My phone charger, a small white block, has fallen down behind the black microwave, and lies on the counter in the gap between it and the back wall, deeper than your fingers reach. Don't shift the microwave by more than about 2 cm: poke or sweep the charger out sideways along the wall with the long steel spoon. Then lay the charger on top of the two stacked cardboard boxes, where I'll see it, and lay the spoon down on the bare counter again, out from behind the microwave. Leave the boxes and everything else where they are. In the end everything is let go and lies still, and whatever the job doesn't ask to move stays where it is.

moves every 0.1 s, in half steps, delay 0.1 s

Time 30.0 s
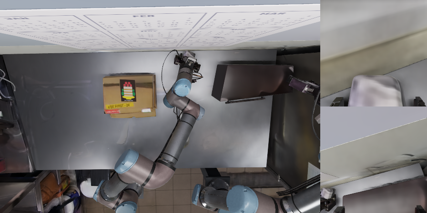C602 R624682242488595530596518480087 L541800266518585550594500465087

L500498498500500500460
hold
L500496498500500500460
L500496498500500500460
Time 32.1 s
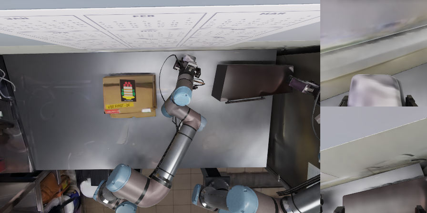C602 R624682242488595530596518480087 L537773259518585550594500467070

L370332424500482500490
L345358415500480500490
L319402403498478500490
L304438396498478502490
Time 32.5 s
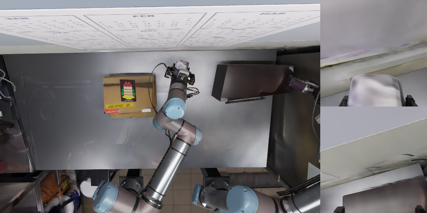C602 R624682242488595530596518480087 L523751251514584552597500474070

L292468394498478502490
L286486391500478500490
L284494391500480500490
L284500389500480500490
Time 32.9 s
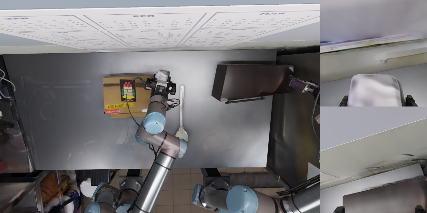C602 R624682242488595530596518480087 L499745238509585552599500483070

L298502396500482500490
L311502403500482500490
L345516419500486500490
L372530432500488500490
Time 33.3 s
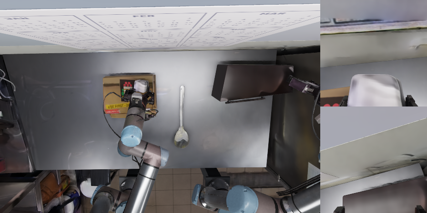C602 R624682242488595530596518480087 L475745226505585553600500491070

L413554453500492500490
L446574471
L469574482
L484570491
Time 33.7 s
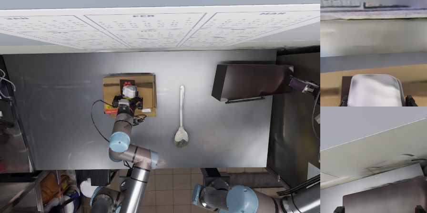C602 R624682242488595530596518480087 L463749220503584554600500495070

L492562496
L496552498
L498538498
L498528498
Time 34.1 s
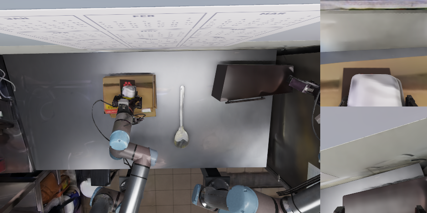C602 R624682242488595530596518480087 L461756219502584554600500496070

L498520498
L498514498
L498510498
L498506498
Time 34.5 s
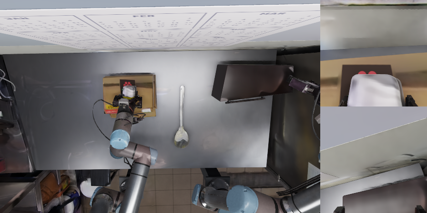C602 R624682242488595530596518480087 L461758219502584554600500496070

hold
hold
hold
hold
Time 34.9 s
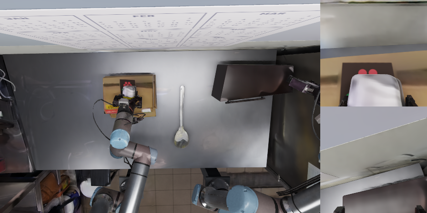C602 R624682242488595530596518480087 L461759219502585553600500495070

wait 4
L502496502
L502496502500500500518
L502494502500500500518
L500486496500500500518
L500476492500500500518
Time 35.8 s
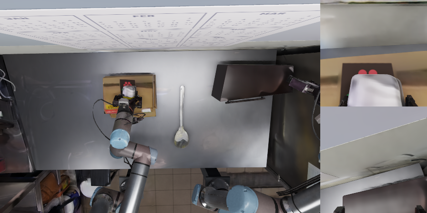C602 R624682242488595530596518480087 L461759219502585553600500495070

L499446478500500500517
L498420468
L498394458
L497376450
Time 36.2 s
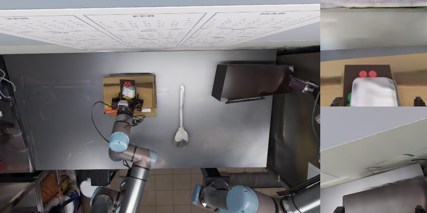C602 R624682242488595530596518480087 L461753217502585553600500495087

L497378450
L497388454
L498412462
L498434472
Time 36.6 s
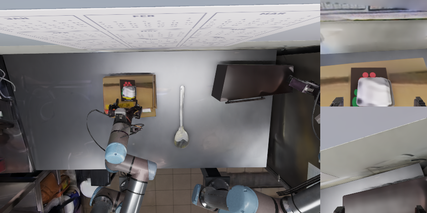C602 R624682242488595530596518480087 L461738211503585553600500495087

L499458482
L499476490
L500488494
L500496498
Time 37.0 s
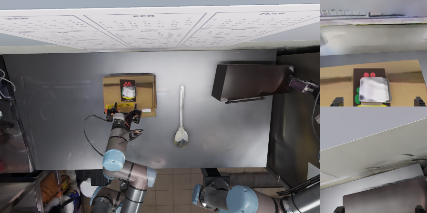C602 R624682242489595530596518480087 L461732209503585553600500495087

hold
hold
hold
hold
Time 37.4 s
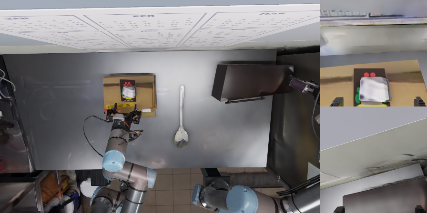C602 R624682242488595530596518480087 L461731208502585553600500495087

hold
hold
hold
hold
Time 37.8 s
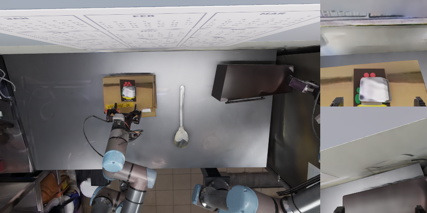C602 R624682242488595530596518480087 L461731209502585553600500495087

hold
hold
hold
hold
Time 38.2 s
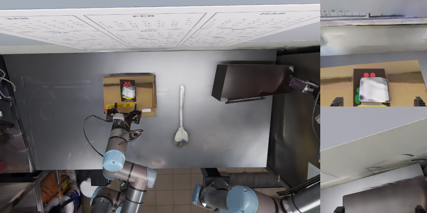C602 R624682242488595530596518480087 L461732209502585553600500495087

hold
hold
hold
hold
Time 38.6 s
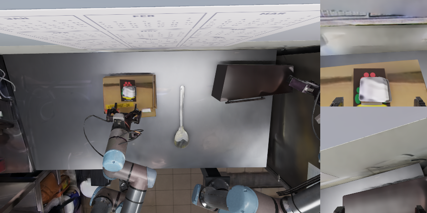C602 R624682242488595530596518480087 L461732209502585553600500495087

done
